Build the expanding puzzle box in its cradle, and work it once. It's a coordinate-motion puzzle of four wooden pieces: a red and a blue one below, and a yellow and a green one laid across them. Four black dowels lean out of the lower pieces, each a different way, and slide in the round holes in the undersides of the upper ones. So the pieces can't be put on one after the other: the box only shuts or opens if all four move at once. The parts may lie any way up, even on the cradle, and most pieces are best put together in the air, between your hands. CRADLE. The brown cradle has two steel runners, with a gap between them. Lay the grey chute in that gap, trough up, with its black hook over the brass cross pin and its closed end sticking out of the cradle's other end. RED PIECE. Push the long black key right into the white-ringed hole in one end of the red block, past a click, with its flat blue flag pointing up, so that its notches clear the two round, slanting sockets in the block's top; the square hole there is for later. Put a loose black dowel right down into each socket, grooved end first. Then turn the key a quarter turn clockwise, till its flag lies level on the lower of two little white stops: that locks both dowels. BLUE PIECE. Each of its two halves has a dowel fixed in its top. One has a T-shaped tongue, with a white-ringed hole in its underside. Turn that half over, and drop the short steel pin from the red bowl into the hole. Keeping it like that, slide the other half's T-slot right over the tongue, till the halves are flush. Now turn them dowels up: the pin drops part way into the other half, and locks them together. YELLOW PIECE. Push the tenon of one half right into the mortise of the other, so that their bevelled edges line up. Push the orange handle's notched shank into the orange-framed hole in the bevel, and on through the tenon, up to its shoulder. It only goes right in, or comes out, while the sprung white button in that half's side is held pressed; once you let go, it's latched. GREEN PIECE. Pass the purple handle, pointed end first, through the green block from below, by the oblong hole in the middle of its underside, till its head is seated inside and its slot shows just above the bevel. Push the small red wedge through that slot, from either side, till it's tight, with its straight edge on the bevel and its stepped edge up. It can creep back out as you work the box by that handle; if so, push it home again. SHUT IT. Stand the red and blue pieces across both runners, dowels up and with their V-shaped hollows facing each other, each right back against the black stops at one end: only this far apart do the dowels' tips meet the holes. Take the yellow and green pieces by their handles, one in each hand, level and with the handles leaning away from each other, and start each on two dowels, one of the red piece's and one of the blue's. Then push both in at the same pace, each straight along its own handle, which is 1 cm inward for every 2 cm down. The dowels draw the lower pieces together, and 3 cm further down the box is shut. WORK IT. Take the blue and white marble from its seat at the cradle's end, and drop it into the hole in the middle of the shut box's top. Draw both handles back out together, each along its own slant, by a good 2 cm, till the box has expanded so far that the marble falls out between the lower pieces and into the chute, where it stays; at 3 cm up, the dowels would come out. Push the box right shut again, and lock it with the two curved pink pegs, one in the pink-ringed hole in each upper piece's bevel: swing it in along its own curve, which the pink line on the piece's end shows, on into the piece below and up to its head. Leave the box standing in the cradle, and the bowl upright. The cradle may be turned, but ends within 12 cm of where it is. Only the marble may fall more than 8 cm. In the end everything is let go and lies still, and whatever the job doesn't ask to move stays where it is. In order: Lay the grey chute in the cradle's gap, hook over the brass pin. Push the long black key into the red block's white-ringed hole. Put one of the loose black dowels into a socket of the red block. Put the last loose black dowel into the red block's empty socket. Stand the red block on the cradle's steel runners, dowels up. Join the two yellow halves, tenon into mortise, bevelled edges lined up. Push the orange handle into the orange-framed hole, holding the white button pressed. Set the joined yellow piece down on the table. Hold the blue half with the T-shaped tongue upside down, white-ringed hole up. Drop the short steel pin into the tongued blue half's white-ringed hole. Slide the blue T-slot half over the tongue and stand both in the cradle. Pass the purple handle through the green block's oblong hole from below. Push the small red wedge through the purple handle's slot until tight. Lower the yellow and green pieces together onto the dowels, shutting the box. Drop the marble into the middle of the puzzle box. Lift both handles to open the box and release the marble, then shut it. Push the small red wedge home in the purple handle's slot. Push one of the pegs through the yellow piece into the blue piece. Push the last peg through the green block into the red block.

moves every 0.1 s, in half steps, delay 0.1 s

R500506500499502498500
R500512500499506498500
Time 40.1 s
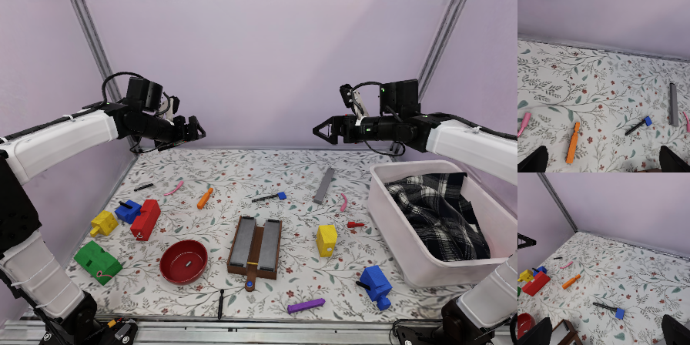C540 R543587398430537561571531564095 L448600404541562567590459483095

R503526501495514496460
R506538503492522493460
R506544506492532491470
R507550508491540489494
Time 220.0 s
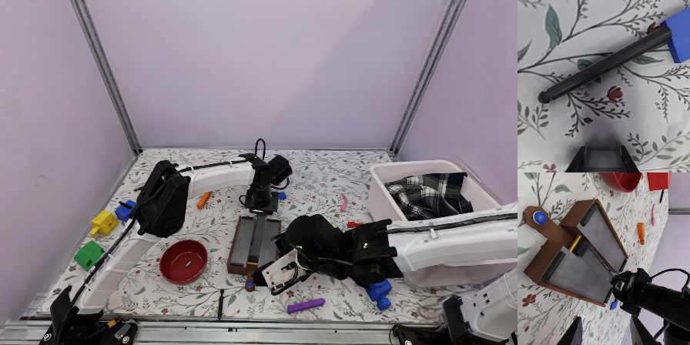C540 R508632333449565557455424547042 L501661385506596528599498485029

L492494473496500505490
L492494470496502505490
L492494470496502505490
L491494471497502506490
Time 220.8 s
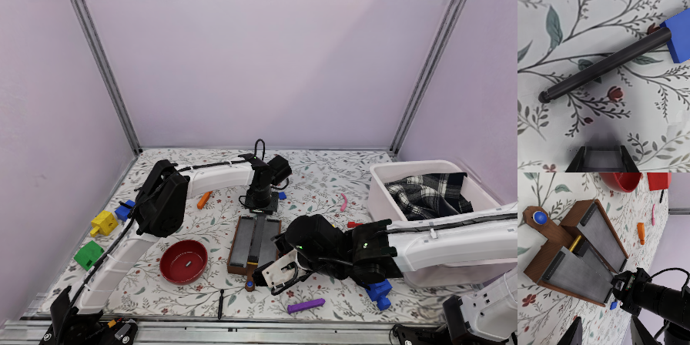C540 R508632333449565557455424547042 L501661385506596529599498485029

L491494471497502506490
L492494470497502506490
L490494474497500506490
L487494477497500506490
L488492479
L488488482497500504490
L488486484499500503490
L489484488
L489484488501498502490
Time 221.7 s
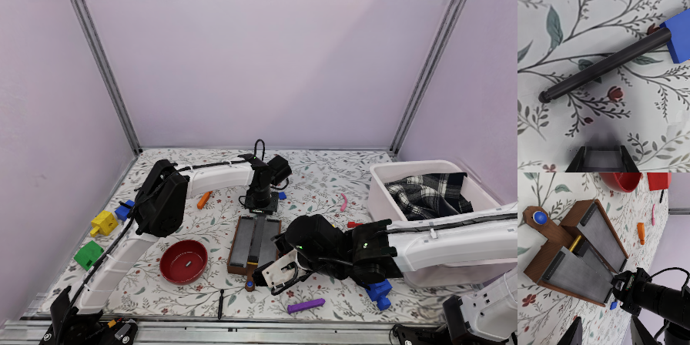C540 R508632333449565557455424547042 L501661385507595529599497486029

L490482487
L492482486
L492484486
L490484487
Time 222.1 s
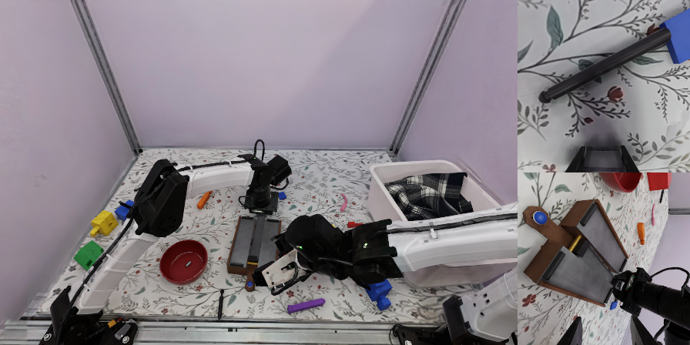C540 R508632333449565557455424547042 L501661385507595529599497486029

L490486487
L492488486
L492490486
L492492486
L490492487
L490492487
L492492486
L492492486
L492492486
L490492487
L492492486
L492492486
L492492486
L490492487
L490492487
L492492486
L492492486
L492492486
L492492486
L492492486
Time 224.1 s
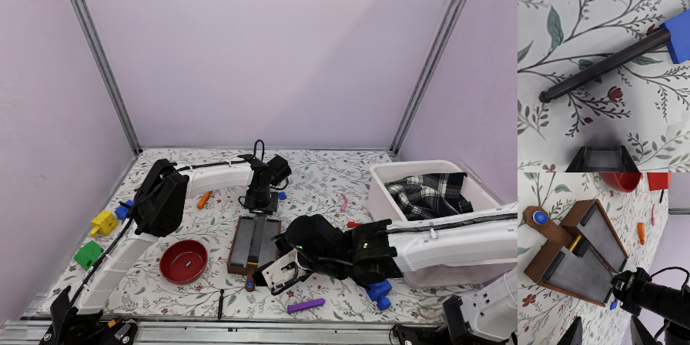C540 R508632333449565557455424547042 L501661385507595530599497486029

L491492489
L490492490
L490492490
L490492490
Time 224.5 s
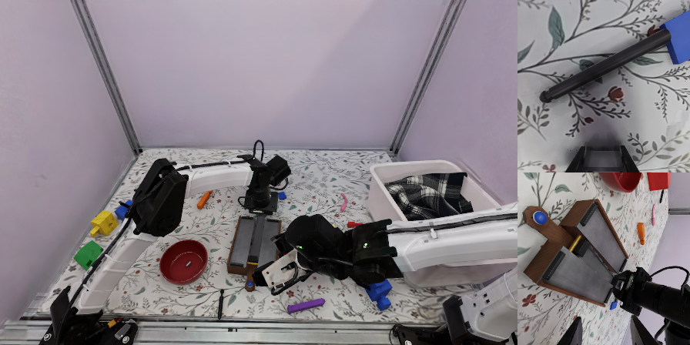C540 R508632333449565557455424547042 L501661385508595530599496486029

L490492490
L490492490
L490492490
L490492490
L490492490
L491492491
L493492492
L494492494
L495490496497500502490
L496490497494500501490
L495490496494500501490
L498490497494500501490
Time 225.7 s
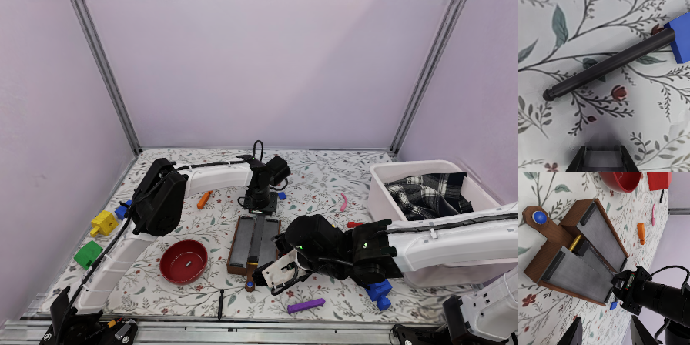C540 R508632333449565557455424547042 L500661385507595530599497487029

L505490493493502499490
L508490489495504498490
L509494491495504498490
L509496491
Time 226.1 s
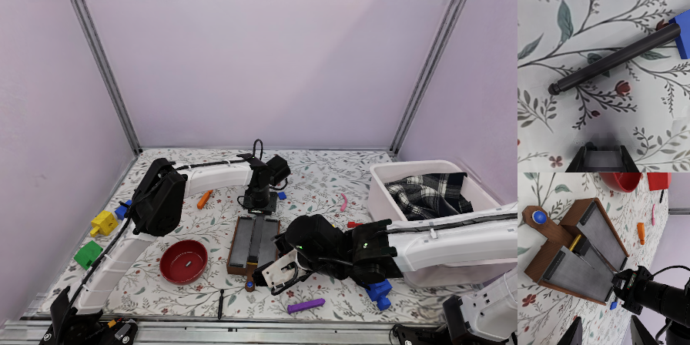C540 R508632333449565557455424547042 L499661384506596529599498488029

L506496490
L506496490
L506496490
L506496490
L506496490
L506496490
L508494493
L506492494
